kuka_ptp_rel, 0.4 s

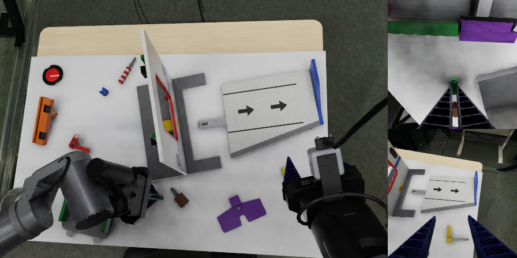R joints 49 -63 -1 -138 -14 20 -56, 243 -320 200, 72 19 -67, 26 -97 0, 57. L joints -14 18 -53 -101 21 79 -51, 167 5 13, -2 -16 -99, 99 -12 0, 9. Camera 155 -203 856, 21 13 -97, 3 -99 -13

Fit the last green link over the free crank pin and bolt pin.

R: GRIP(57.5)
L: PTP_REL {A1 -1.69, A2 3.83, A3 -0.80, A4 -10.40, A5 2.46, A6 7.14, A7 3.90}
L: GRIP(0.0)
